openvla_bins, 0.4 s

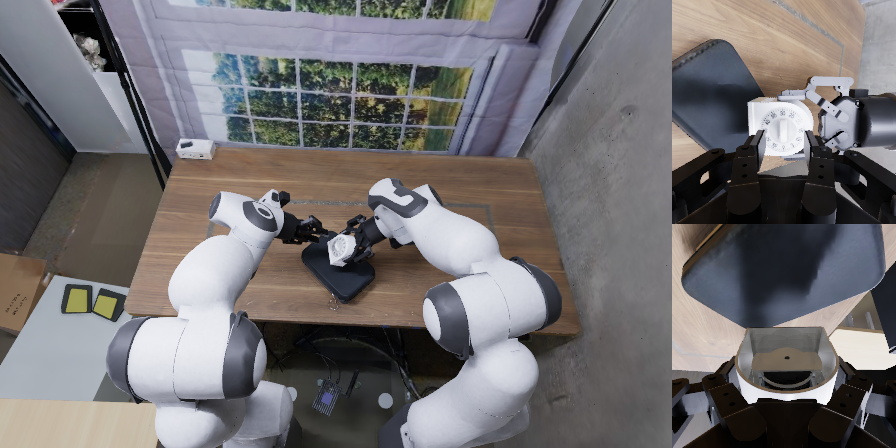R 24 73 1214, -73 45 52, 15 84 -52, 77. L -51 35 1154, 72 24 65, 68 -44 -59, 36. Camera 1251, 1 -53 -85

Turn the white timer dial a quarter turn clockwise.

128 127 128 128 128 128 110 128 128 128 128 127 129 107
